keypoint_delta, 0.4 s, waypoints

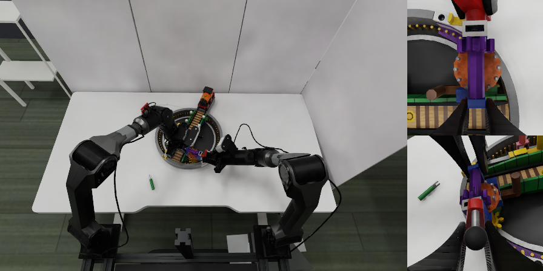R 35 838 391, -86 47 20, 37 31 88, 16. L -56 835 429, 31 95 -7, -38 6 -92, 14. Camera 939, 2 86 51, 100 -3 0

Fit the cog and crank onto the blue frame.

R499500500494496488504504511 L501500499497500488508498513
